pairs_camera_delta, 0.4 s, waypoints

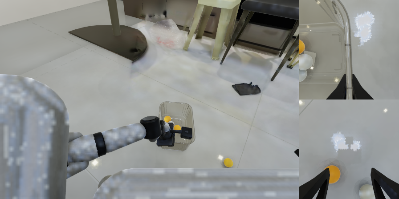R 572 316 587, -5 39 92, 99 -10 9, 59. L 96 198 679, 35 62 70, -15 78 -61, 7. Base. Camera 744, 0 -69 -72

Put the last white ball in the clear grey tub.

R: position x=+30 y=+49 z=-29 rotation rx=-1.4 ry=+2.9 rz=+3.2 grip=+1 | L: position x=+0 y=+0 z=+0 grip=-5
